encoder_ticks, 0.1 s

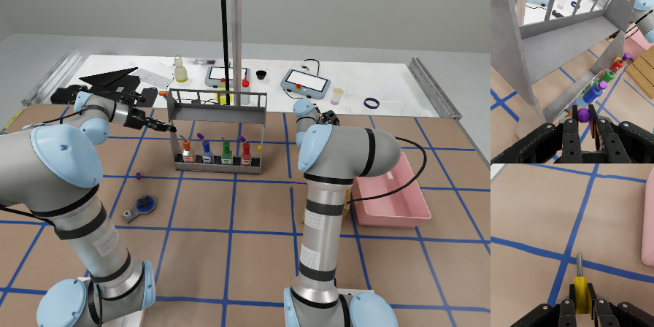R joints 87 -46 83 -142 -123 66, 756 -437 45, 16 -55 -82, -96 -28 0, 18. L joints -69 -105 -106 -61 35 64, 629 246 234, 27 -77 -57, -73 -56 40, 16. Camera -110 -63 949, 63 1 -78, 4 -100 1
3033,1526,2993,427,643,2797,18,1268,859,838,1353,2449,2771,16

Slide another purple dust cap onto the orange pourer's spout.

3033,1526,2993,427,643,2797,0,1255,854,831,1376,2459,2747,0
